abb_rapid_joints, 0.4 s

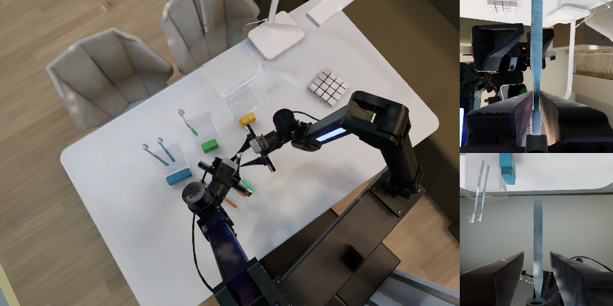R joints 20 130 53 56 -53 -21, 377 47 216, 23 95 -22, -97 23 0, 32. L joints -9 110 45 33 63 29, 378 57 286, 28 -93 -24, 96 30 -1, 6. Camera 285 172 1032, 16 -14 -98, -67 -74 0
T_ROB_R: MoveAbsJ [20.5,130.4,52.6,56.4,-52.6,-20.8], vmax, fine, tool0;
T_ROB_R: g_MoveTo 32.0;
T_ROB_L: MoveAbsJ [-8.8,109.8,45.5,32.9,62.6,29.3], vmax, fine, tool0;
T_ROB_L: g_MoveTo 6.1;

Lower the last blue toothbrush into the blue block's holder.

T_ROB_R: MoveAbsJ [16.6,126.8,48.6,55.1,-56.7,-22.7], vmax, fine, tool0;
T_ROB_R: g_MoveTo 35.6;
T_ROB_L: MoveAbsJ [-8.6,109.7,45.5,34.1,59.8,27.4], vmax, fine, tool0;
T_ROB_L: g_MoveTo 0.0;
